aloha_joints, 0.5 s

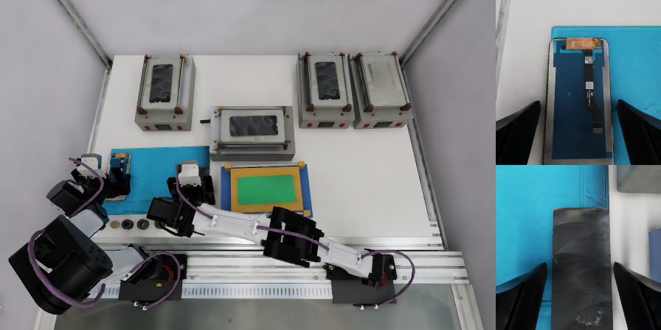R joints 76 144 118 -44 52 63, 240 189 23, 82 2 -58, 4 -100 3, 73. L joints 46 84 19 27 37 25, 275 461 24, 87 3 -49, 4 -100 1, 82. Camera 20 24 844, 34 0 -94, 0 -100 0
[0.806, 1.472, 0.332, 0.466, 0.647, 0.443, 0.98, 1.319, 2.513, 2.058, -0.760, 0.915, 1.093, 0.87]

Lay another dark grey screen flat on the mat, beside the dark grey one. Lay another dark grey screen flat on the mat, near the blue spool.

[0.786, 1.303, 0.377, 0.278, 0.644, 0.417, 0.97, 1.335, 2.448, 2.084, -0.808, 1.006, 1.065, 0.88]
